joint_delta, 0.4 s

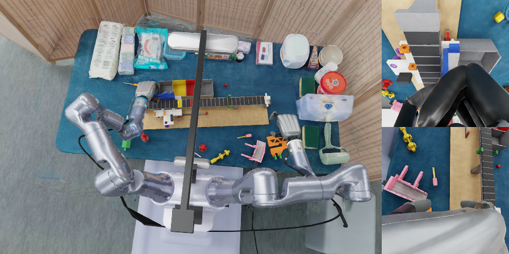R joints 10 -54 5 -111 -85 64 -11, 311 -334 162, 14 49 -86, 96 15 24, 51, tips -14 92 127, -23 138 135, -28 81 85, -45 82 78, -63 85 73. L joints -60 -72 -5 -115 10 73 30, 424 189 116, 8 -50 -86, 99 15 1, 7, tips -6 95 112, 14 110 142, 16 84 79, 34 89 74, 51 87 66. Camera -70 -10 1304, 29 3 -96, 9 -100 0

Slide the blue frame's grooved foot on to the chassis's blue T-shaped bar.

R501460492498579489271481t502506493i500492499 L495539497473485483501519t501498505i500506503
